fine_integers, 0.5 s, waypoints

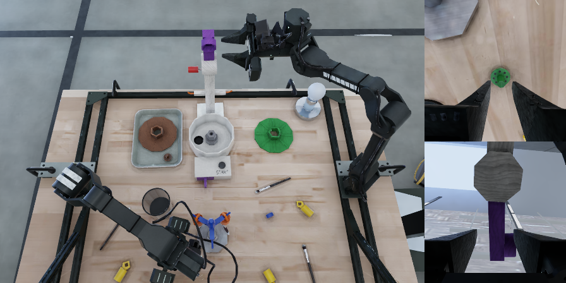R 292 -28 369, -3 100 0, -100 -3 -8, 48. L -214 129 43, 0 0 -100, -97 26 0, 26. Camera -294 4 1020, 42 1 -91, 0 -100 -1
29173,-2781,36866,-12610,11364,11749,4766,-21450,12919,4308,19094,-24918,2,2583

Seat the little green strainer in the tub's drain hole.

29186,-2774,36849,-12615,11358,11735,4850,-21443,12934,3221,19056,-24913,-12,2638
